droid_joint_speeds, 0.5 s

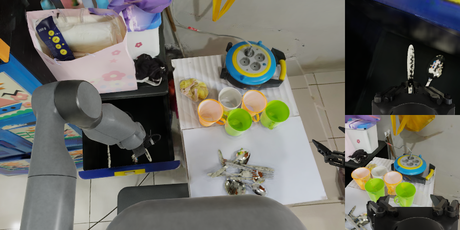R joints 41 -54 -65 123 55 -33 -50, 296 -465 246, 76 27 -59, 35 -94 2, 89. L joints 150 91 -44 -85 -21 7 8, 414 92 -185, 11 -9 -99, -40 91 -12, 11. Camera 102 -17 976, 36 -2 -93, -6 -100 0

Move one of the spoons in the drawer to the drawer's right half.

[0.00, 0.00, 0.00, 0.00, 0.00, 0.00, 0.00, 0.00, 0.10, 0.00, -0.09, 0.18, 0.60, -0.25, -0.08, 1.00]
